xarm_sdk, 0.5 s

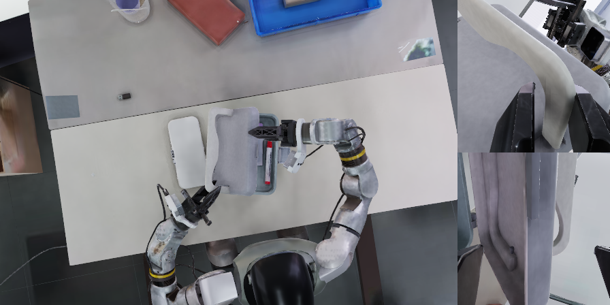R 331 -37 259, 22 88 -42, 11 40 91, 65. L 228 92 236, 54 -81 22, -73 -33 60, 16. Camera 259 50 1327, 4 -1 -100, -22 -97 0
right.set_servo_cartesian([330.5, -37.4, 259.3, 114.6, -0.4, 165.8])
right.set_gripper_position(679)
left.set_servo_cartesian([228.1, 91.6, 236.0, 69.4, -50.5, 50.0])
left.set_gripper_position(164)

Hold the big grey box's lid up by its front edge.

right.set_servo_cartesian([333.1, -24.3, 252.9, 115.1, -0.3, 165.9])
right.set_gripper_position(677)
left.set_servo_cartesian([227.0, 91.5, 238.4, 68.6, -50.7, 50.8])
left.set_gripper_position(79)
